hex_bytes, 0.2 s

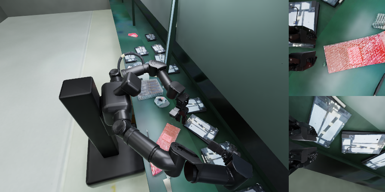R 540 865 297, 44 74 50, 49 -67 56, 19. L 290 925 542, 12 98 -15, -70 19 69, 21. Camera 1019, 0 75 66, 100 1 0

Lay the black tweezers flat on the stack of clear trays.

800800800800800800C1D9C79AE70D7657EF652BB6
